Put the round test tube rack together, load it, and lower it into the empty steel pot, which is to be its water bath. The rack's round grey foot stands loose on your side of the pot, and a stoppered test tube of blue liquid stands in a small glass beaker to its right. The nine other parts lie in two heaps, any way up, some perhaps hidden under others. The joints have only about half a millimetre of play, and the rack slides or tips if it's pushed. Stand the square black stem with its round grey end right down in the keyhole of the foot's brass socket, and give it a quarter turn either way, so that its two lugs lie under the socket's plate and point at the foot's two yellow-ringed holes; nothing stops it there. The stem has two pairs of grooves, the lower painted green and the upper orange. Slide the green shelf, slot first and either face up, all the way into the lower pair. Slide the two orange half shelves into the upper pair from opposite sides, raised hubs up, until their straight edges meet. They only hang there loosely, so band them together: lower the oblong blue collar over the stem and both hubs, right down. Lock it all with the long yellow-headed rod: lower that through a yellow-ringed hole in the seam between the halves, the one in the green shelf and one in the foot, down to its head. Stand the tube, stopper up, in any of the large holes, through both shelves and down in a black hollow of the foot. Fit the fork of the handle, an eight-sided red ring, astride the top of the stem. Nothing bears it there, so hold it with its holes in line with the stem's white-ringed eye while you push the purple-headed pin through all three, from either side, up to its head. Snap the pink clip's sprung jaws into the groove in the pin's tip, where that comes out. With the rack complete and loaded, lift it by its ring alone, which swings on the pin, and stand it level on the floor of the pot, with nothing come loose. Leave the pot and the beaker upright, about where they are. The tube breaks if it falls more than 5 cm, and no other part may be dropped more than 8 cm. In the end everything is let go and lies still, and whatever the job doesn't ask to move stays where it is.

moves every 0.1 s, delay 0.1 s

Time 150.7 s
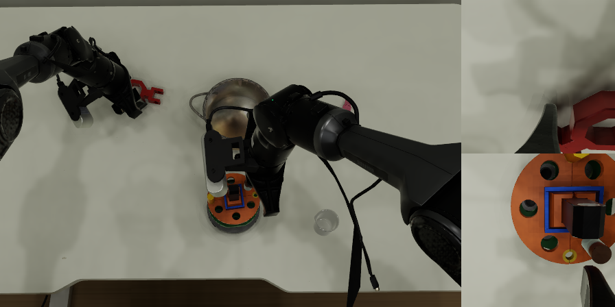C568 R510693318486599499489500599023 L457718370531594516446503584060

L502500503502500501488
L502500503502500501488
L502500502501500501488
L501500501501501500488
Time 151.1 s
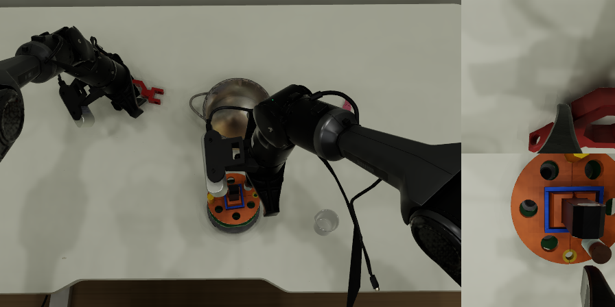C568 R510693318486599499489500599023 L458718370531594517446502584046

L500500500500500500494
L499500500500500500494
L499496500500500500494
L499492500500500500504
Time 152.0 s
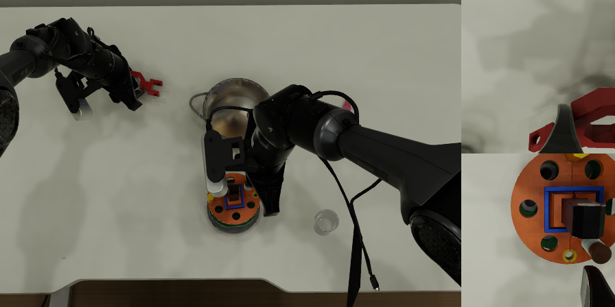C568 R510693318486599499489500599023 L458711372530593519446500584045

L501489496
L501494497
L501494498
L501494498
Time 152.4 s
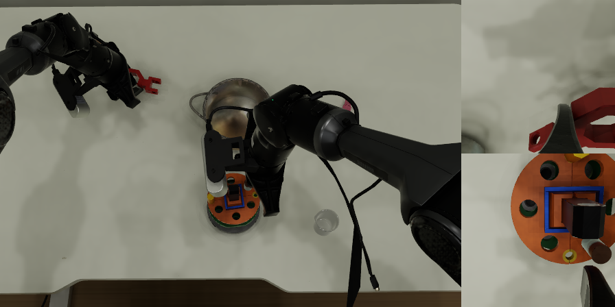C568 R510693318486599499489500599023 L458709371530594519446500584045

L501494498
L501495498
L501497499
hold
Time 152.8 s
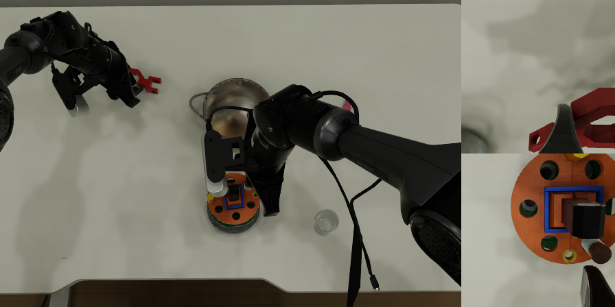C568 R510693318486599499489500599023 L458708371530594518446501584045

hold
hold
R505499501499508500505
R510499503498516500505
R518499505496529499500
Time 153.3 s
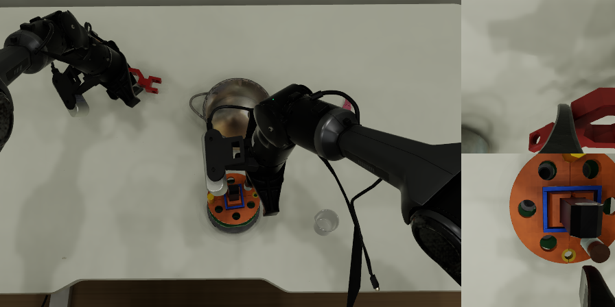C568 R511692319486599499492500600026 L458708371530594518446501584046

R525500505494537499500
R530501505493545499500
R532501505492548499500
R532502505492551500500
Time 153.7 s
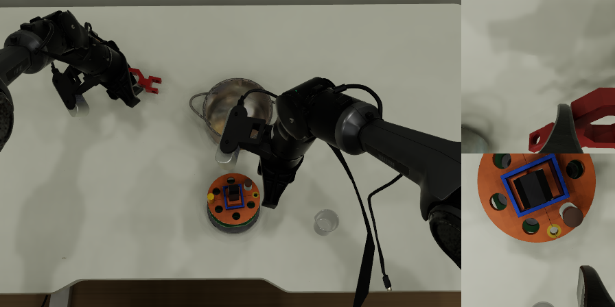C568 R519691321487599499533505594027 L458708371530594518446501584046

R531502506493552500500
R530502506493552500500
R528503507493552501500
R527504507493552501500
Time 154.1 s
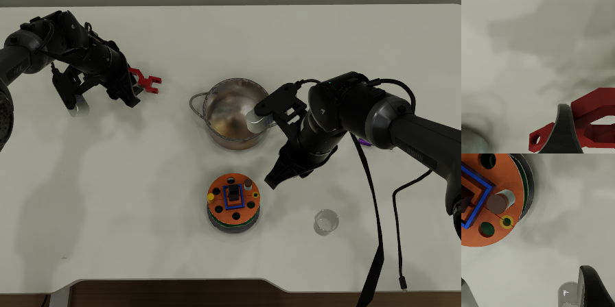C568 R529691324488599499578510561027 L458708371530594518446501584046

R527505507493553501500
R526506508493553501500
R525506509494553501500
R525507511494552501500
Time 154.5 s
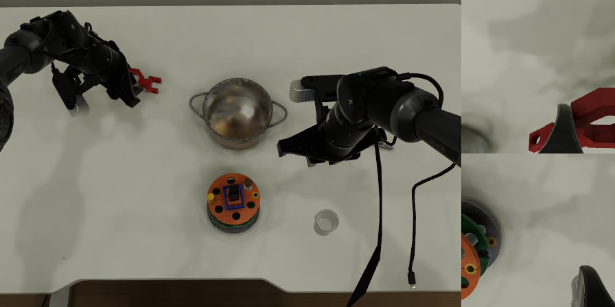C568 R539692327488599500599512507027 L458708371530594518446501584046

R525509511493552501500
R525511512493552501500
R524514513493552501500
R523516516493553502500
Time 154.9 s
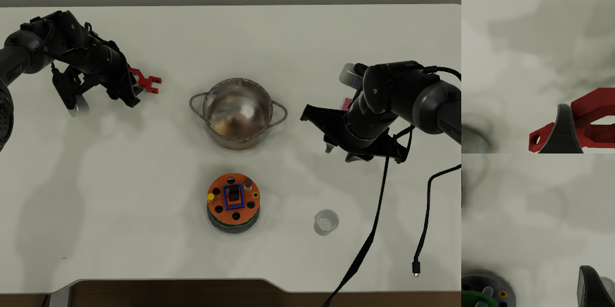C568 R548693331489599501587510452027 L458708371530594518446501584046

R523516518493553502500
R524516519494553502500
R524517519494552502500
R524517519494551502500
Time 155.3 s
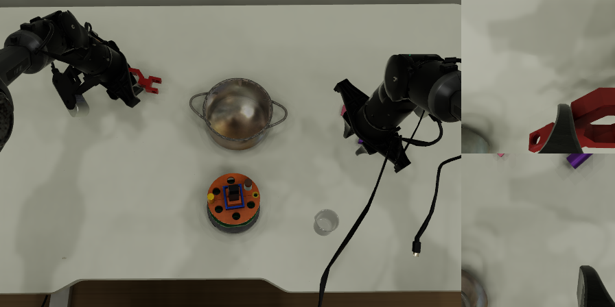C568 R556697336488599501545507411027 L458708371530594518446501584046

R523518519494549503500
R520518517495543503500
R517518515496538502500
R511519510496528502500
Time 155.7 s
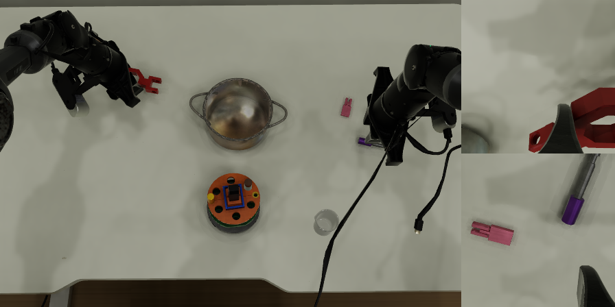C568 R564701341488599503495502400027 L458708371530594518446501584046

R507521507497520501500
R503521503498511501500
R500520501498506501500
R499515500499503501500
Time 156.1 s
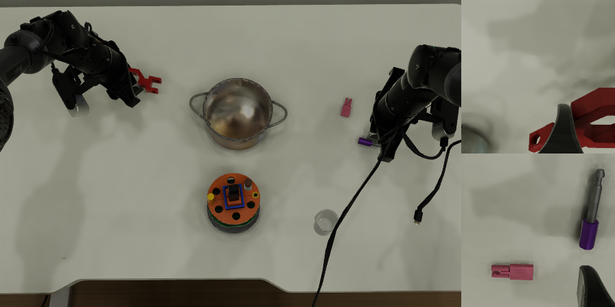C568 R567706344488599503475500403027 L458708371530594518446501584046

R499511499
R499508499
R499507498
R499507497
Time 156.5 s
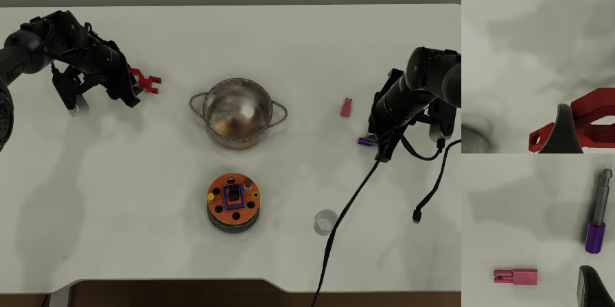C568 R567707344488599504474501404027 L458708371530594518446501584046

R500507497
R500506497
R500504498
R500502498
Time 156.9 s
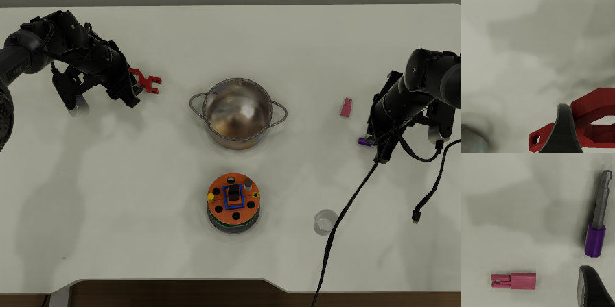C568 R566709344487599503473500404027 L458708371530594518446501584046

hold
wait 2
R500506499
R499512499
R498519500499500499500
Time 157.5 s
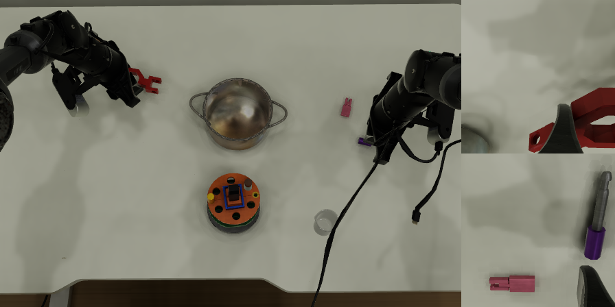C568 R566710344487599503473500404027 L458708371530594518446501584046

R497523500
R497522501
R496519503
R495514503
